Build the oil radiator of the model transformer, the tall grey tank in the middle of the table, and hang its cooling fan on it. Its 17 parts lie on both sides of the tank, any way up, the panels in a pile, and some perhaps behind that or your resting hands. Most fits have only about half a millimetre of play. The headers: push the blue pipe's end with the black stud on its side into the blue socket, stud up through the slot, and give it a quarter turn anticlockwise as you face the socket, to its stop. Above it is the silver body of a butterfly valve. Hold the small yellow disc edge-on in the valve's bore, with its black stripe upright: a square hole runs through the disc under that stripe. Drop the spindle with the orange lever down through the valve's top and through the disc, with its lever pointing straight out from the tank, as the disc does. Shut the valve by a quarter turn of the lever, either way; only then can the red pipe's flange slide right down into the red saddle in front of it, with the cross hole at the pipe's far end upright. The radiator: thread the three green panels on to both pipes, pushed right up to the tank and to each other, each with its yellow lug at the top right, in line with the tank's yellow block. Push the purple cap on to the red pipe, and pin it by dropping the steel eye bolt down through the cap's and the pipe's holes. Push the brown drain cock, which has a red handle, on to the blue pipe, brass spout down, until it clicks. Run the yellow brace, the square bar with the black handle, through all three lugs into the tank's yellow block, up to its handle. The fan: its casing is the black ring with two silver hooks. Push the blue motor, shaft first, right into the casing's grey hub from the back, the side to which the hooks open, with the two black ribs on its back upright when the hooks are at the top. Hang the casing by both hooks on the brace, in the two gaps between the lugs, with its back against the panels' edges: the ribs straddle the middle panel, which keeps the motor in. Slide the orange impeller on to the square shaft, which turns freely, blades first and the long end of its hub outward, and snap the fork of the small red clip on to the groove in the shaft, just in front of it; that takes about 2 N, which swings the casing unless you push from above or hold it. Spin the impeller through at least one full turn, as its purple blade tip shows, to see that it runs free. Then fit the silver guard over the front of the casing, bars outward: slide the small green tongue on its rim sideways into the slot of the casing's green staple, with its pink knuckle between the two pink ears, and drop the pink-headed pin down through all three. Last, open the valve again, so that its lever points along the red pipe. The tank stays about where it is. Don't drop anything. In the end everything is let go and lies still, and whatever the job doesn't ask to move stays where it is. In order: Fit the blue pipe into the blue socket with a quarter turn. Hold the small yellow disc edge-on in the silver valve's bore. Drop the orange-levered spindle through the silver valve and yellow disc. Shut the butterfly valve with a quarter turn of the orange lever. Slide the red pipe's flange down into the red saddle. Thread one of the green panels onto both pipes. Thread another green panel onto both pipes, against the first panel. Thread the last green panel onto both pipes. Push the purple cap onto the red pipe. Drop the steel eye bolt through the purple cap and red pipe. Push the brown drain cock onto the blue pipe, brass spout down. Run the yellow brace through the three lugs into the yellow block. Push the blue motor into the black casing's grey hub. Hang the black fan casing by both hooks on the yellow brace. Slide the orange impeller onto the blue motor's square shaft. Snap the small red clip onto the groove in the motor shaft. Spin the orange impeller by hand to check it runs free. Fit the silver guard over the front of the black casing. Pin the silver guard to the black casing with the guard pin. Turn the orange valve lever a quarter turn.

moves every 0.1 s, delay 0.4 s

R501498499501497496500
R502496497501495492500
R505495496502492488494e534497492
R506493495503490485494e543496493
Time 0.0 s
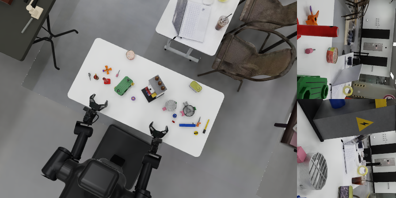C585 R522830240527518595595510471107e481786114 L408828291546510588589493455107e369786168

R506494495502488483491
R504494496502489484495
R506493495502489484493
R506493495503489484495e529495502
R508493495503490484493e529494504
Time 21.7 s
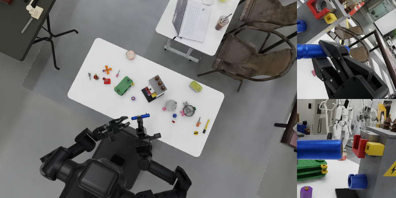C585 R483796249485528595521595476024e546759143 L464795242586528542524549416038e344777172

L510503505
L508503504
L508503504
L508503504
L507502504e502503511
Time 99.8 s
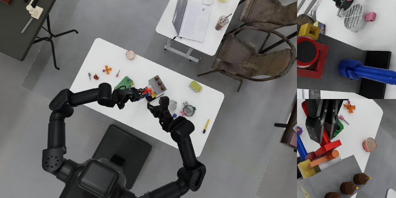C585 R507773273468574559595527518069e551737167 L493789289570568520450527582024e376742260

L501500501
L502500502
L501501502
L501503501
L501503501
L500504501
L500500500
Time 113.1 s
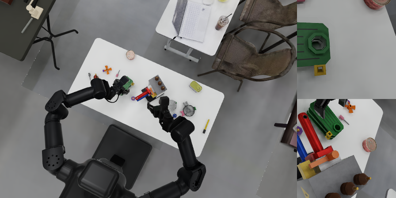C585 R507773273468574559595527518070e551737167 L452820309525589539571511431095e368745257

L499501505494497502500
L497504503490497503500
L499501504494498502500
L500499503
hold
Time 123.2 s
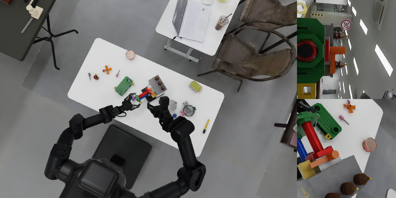C585 R507773273468574559595527518070e551737167 L482806283582474551553500415076e379781226

L506500503
L506500503
L507501504
L506501504
L506500504
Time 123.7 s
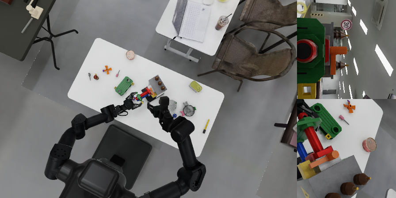C585 R507773273468574559595527518070e551737167 L485806285582474551553500415076e383782226

L506500504
L506500503
L506500503
L506500504
L506500503
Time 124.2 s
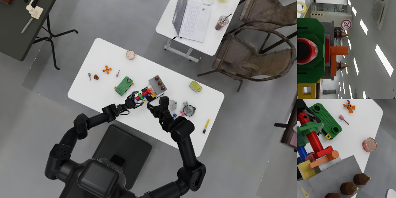C585 R507773273468574559595527518070e551737167 L488806287582474551553500415076e387781226

L506500503
L506500504
L506500503
L506500503
L506500504
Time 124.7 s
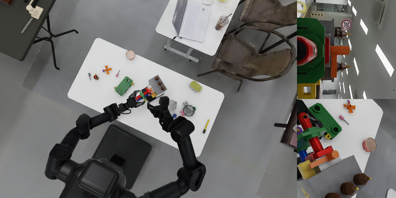C585 R507773273468574559595527518070e551737167 L491806289582474551553500415076e391781226

L506500504
L506500503
L506500504
L505500503
L505500503
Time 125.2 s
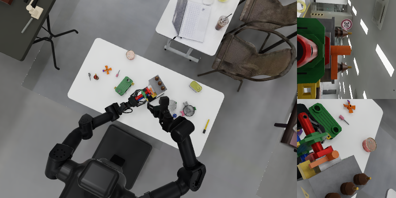C585 R507773273468574559595527518070e551737167 L494806290582474551553500415076e396781226

L505500503
L504500502
L503500502
L502500502
L502500501
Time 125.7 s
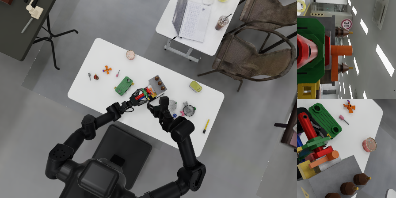C585 R507773273468574559595527518070e551737167 L496806292582474551553500415076e401780225

hold
hold
hold
hold
L501500500500500500526
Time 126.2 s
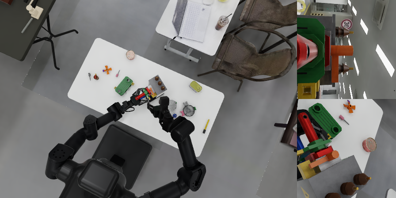C585 R507773273468574559595527518070e551737167 L497806293582474551553500415076e404779225

L501500500500500500526
L500501500500500500520
L499502500500500501505
Le496501501
hold
L500502499
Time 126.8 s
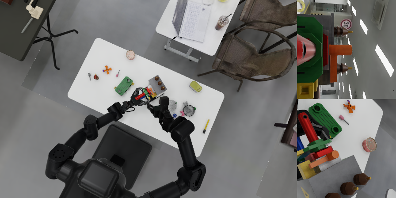C585 R507773273468574559595527518070e551737167 L498806293582473551553500415099e405779225

L492504495
L485505491
L477511490497500503500
L473512489494499506500
L475511496491499510500
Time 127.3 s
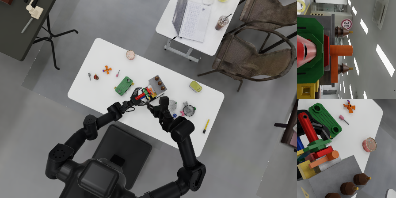C585 R507773273468574559595527518070e551737167 L497806293582473551553500415102e402779225

L480509503489499513500
L482504508488498514500
L483503508488498514500
L484502509488498514500
L484503509488497514500
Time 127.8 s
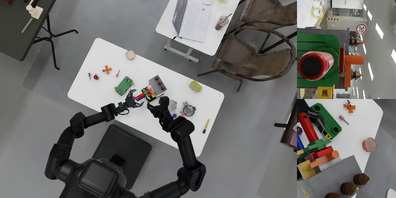C585 R507773273468574559595527518070e551737167 L486812291582489556556497417102e379779229

L484501510489497514500
L484501511489498514500
L484500513489498513500
L484500513490497513500
L484500513490497514500
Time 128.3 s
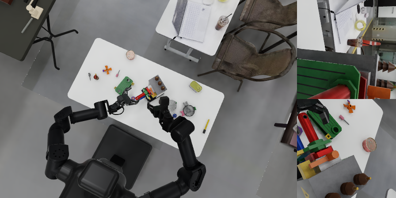C585 R507773273468574559595527518070e551737167 L477817295577525559562492422102e361769237

L484500514489497514500
L484499515489497514500
L484499516490497514500
L484500517490496514500
L485501515489496514500
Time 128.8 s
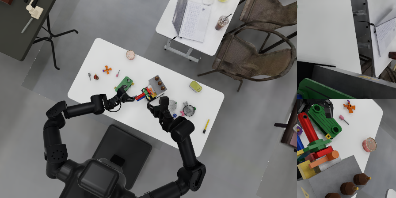C585 R507773273468574559595527518070e551737167 L469822300563558552568491427102e358760245

L485501515489497514500
L486500516490497513500
L492498512495498508500
L494499509496499507500
L491503506494499508500
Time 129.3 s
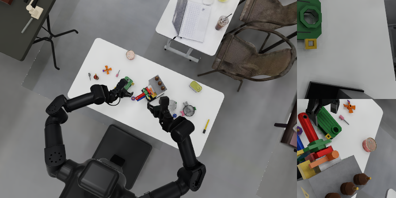C585 R507773273468574559595527518070e551737167 L459826305541583539575494434102e364753252

L492501508495498507500
L493500507496499506500
L495500504498500504500
L495500504498499504500
L493502503496499506500
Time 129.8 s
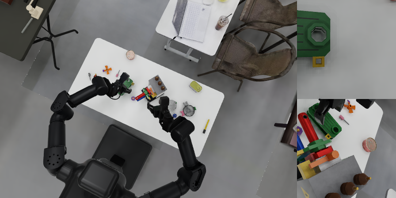C585 R507773273468574559595527518070e551737167 L454827309527592528578497437102e374749256

L494501505496499506500
L496499505497500504500
L498499503
L498499502
hold
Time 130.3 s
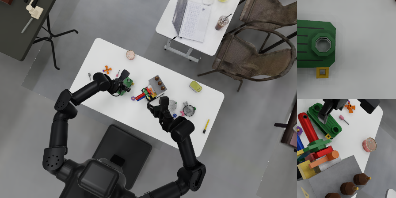C585 R507773273468574559595527518070e551737167 L451828310518596522579499439102e380747258

hold
hold
hold
hold
hold
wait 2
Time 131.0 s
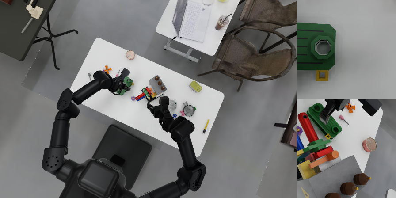C585 R507773273468574559595527518070e551737167 L451828311516597519579499439102e384745259

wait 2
L500505502
L501510503
L502516504501501500500
L503518505
L503518504
L503516503500501501500
L503510502
L503507502
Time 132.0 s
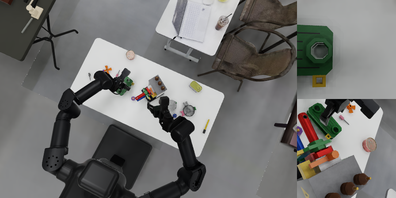C585 R507773273468574559595527518070e551737167 L451833313516597521578501438102e386746259

L503507502
L503508501
L503507501
L502507501
L502507501
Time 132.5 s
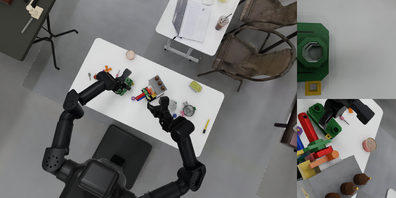C585 R507773273468574559595527518070e551737167 L451839315515597521578502437102e391747258

L503506501
L502503500500500499463
L502501500500500499463
L501500500500499500472
L501501499500499500490
